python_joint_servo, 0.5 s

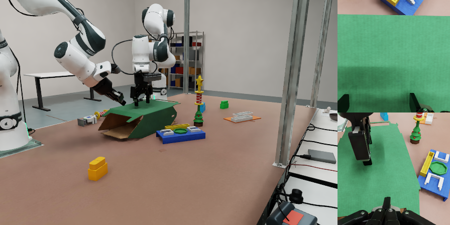R joints 51 -10 -10 -155 98 151 -130, 322 -158 179, 9 74 -66, 99 -14 -2, 0. L joints -41 16 -20 -120 7 135 -66, 279 21 133, 0 0 -100, 1 -100 0, 89. Camera 1120 -907 397, -57 79 -24, 81 58 0
right.servo_j([0.893, -0.180, -0.174, -2.701, 1.718, 2.644, -2.271])
right.gripper.move(0.000)
left.servo_j([-0.715, 0.287, -0.348, -2.097, 0.122, 2.354, -1.156])
left.gripper.move(0.089)

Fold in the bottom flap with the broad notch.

right.servo_j([0.865, -0.047, -0.204, -2.643, 1.821, 2.575, -2.332])
left.servo_j([-0.716, 0.297, -0.348, -2.083, 0.127, 2.347, -1.157])
